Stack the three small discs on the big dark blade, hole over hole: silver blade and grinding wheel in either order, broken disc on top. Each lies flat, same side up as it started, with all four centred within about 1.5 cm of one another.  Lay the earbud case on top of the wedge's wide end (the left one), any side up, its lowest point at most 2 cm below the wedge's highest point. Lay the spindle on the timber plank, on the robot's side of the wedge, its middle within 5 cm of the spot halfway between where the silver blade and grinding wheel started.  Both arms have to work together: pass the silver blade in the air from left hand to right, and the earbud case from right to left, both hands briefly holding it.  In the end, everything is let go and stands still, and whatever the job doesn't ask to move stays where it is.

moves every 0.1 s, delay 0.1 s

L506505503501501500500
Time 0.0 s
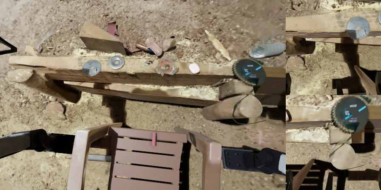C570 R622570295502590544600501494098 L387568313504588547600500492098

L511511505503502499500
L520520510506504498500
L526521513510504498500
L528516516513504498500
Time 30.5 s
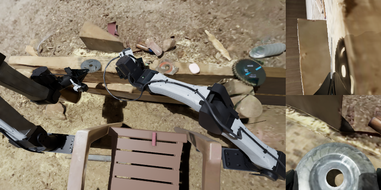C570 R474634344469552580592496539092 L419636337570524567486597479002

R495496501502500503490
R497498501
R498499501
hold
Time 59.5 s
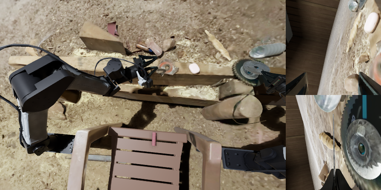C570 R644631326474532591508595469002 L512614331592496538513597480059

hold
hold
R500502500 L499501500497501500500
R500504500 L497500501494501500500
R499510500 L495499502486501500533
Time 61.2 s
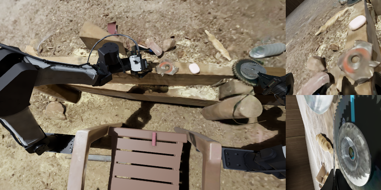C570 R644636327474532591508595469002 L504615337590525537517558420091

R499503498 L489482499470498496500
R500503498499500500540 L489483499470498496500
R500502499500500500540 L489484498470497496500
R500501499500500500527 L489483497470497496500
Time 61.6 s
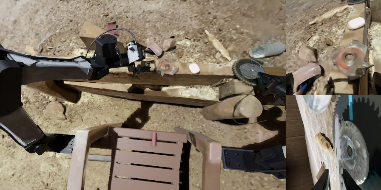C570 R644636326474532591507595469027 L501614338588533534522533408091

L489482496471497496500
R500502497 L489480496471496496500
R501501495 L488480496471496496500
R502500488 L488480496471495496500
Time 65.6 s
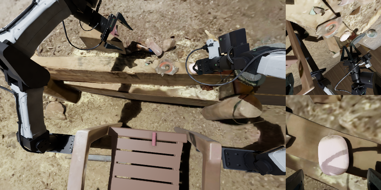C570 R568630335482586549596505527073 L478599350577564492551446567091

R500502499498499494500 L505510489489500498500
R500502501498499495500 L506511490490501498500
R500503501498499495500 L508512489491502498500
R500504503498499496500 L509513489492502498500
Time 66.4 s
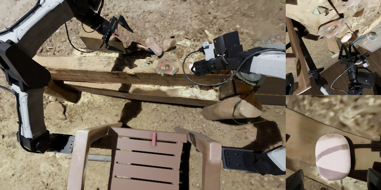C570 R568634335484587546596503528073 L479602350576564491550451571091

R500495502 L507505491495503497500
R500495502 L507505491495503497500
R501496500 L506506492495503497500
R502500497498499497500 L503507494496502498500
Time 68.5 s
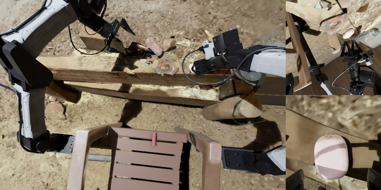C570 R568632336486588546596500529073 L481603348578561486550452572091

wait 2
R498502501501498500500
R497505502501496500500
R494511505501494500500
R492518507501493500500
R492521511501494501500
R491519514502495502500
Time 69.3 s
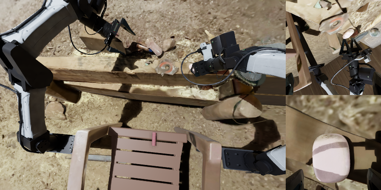C570 R568637336487589544595499531073 L481603348578561486550452572092

R491511515503496503500
R491506514504497503500
R493500511504497503500
R494499509504497503500
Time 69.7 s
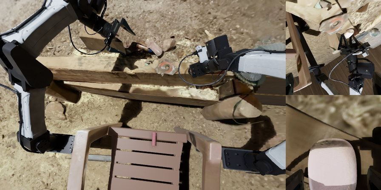C570 R567642338487589543595498533073 L481603348578561486550452572092

R495498507503497503500
R495498506503498503500
R495499505502498503500
R496499505502498502500
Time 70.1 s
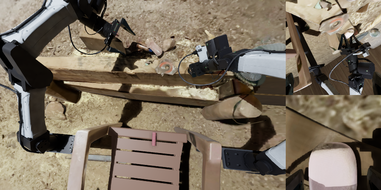C570 R566642339486589544594499533073 L481603348578561486550452572092

R497500504502498502461
R498500503501499501461
R499499502501499501478
R500500501500500500485
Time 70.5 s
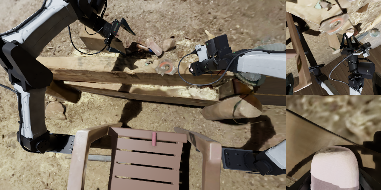C570 R565642340484588545594499535049 L481603348578561486550452572092

R500500501500500500485
R500500500500500500485
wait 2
R500496500
R500493500
R500482500
R500472500500501501490
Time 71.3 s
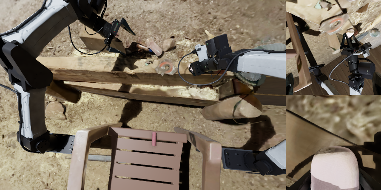C570 R565641340483587546594500535049 L481603348578561486550452572092

R493465498501502505490
R487461495502503508490
R477460494505505515490
R466457496508507520490
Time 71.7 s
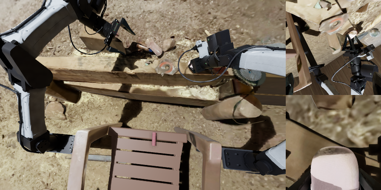C570 R563636342480586547594503534049 L481603348578561486550452572092

R458458497511508524490
R456461499512509527490
R457464500512510528490
R457462504514510529490
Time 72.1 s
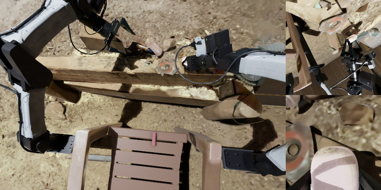C570 R551630341468578554594518530049 L481603348578561486550452572092

R457458506515510530490
R456455507516510531490
R457456508516511531490
R458459508516511531490
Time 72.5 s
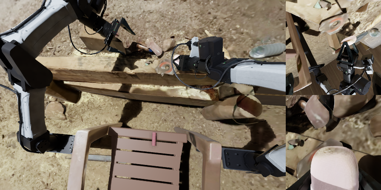C570 R538625342455562564589538526049 L481603348578561486550452572092

R460466508515511530490
R463475508514512529490
R467482508512513529490
R468481507512514529490
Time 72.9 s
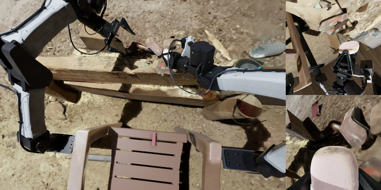C570 R523618343445540573578557528049 L481603348578561486550452572092

R469477508513514530490
R468471509514514531490
R467465511516514532490
R468462511517514533490
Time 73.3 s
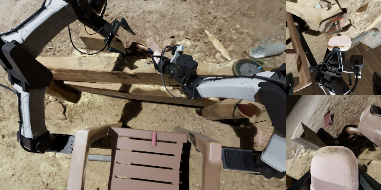C570 R510621343444523580566570527049 L481603348578561486550452572092

R471464510516514532490
R477468508513513529490
R486471506510512525490
R491473504508510519490
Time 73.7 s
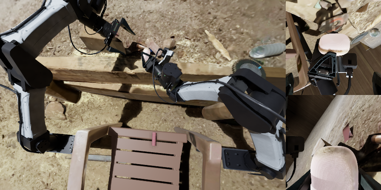C570 R497617346448499585550581532049 L481603348578561486550452572092

R494476504506508515490
R495481503504507512490
R495486501503505509490
R495490500502505508490
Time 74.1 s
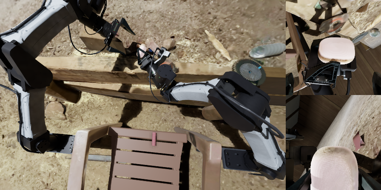C570 R493612347453489587543584534049 L481603348578561486550452572092

R497492500501504506490
R497492500501504505490
R496492499500503505490
R496493500500503504490
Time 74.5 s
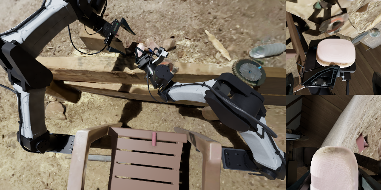C570 R491611348454486588541585535049 L481603348578561486550452572092

R497496499499503503490
R499500499499503502490
R500502499498503502490
R501503500498502502490
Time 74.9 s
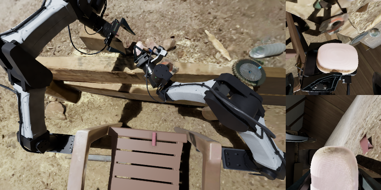C570 R490609348455484588539585536049 L481603348578561486550452572092

R501502499498502502490
R501502499498502502490
hold
hold
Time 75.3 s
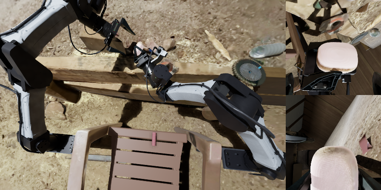C570 R490609347456484588538586535049 L481603348578561486550452572092

hold
hold
hold
hold
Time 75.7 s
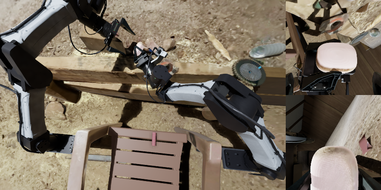C570 R490609347457484589538586534049 L481603348578561486550452572092

hold
L503502500
L507504501
L514509500
L520513501
L518514503
L517517505
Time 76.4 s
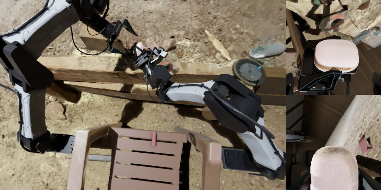C570 R490609347457485589538586533049 L484603346578561485551452571092

L514520508
L513523509
L512524508
L511526507
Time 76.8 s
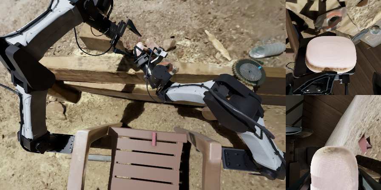C570 R490610347457485589538586533049 L488603345578561486551451571092

L511527507
L511528507
L510527507
L508528507
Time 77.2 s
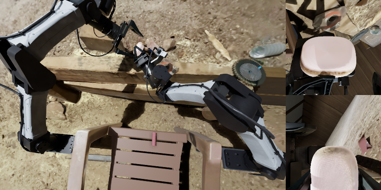C570 R490610347457485589538586533049 L490604345578561486551450570092

L507527508498499501500
L505525508
L505526508498499501500
L504526507497499501500
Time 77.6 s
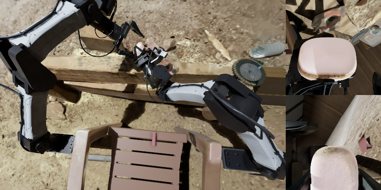C570 R490610347457485589538586533049 L491604345579560487550450570092

L504526507497499501500
L503523506497499502500
L502517504
L501506502500499500460
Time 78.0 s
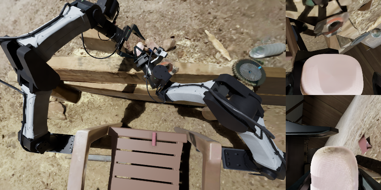C570 R490610347457485589538586533049 L491610346578561486551453572092

L501495502502500499460
L501492500502500499477
R500498500 L499492497500500500485
R500498500 L499492497500500500485
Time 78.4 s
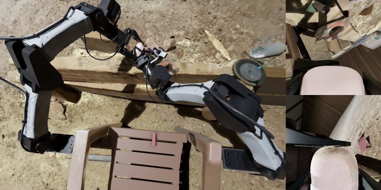C570 R490610347456485589538586533049 L492613347578561486550453573065

R500498500 L499492497500500500485
R501498501 L499493498
R501498500 L499493498
R500498500 L499493498
R500498500 L499493498
R500498500 L500493498
R500498500 L500493499
R500498500 L500493499
R500498500 L500493499
L500493499
L500493499
L500494499
L500494499
L500495499
